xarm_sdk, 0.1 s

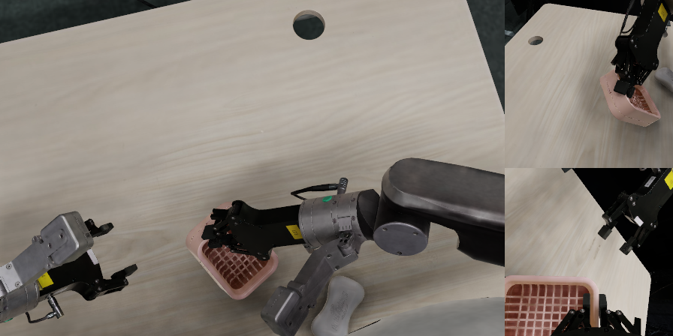R 291 69 137, 16 83 -53, 62 33 71, 10. L 305 202 123, 22 -67 -71, -95 -31 0, 55. Camera 155 54 1092, 22 -5 -98, -24 -97 0
right.set_servo_cartesian([291.1, 69.3, 136.6, 126.7, -27.5, 150.1])
right.set_gripper_position(120)
left.set_servo_cartesian([305.1, 201.9, 123.4, -180.0, -44.9, -72.1])
left.set_gripper_position(677)

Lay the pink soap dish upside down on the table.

right.set_servo_cartesian([288.9, 57.9, 140.6, 119.0, -22.6, 153.8])
right.set_gripper_position(0)
left.set_servo_cartesian([305.1, 202.0, 123.3, -179.9, -44.9, -72.2])
left.set_gripper_position(679)
